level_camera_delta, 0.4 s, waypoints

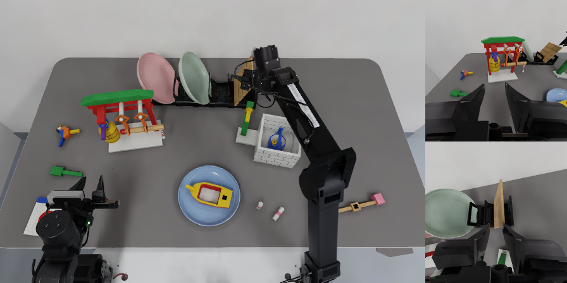R 132 710 575, -16 77 61, 97 23 -4, 26. L -310 691 232, -1 34 94, 100 0 1, 40. Camera 880, 1 89 45, 100 -1 0

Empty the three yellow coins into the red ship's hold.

R501483485500500500515 L499500500500500500499
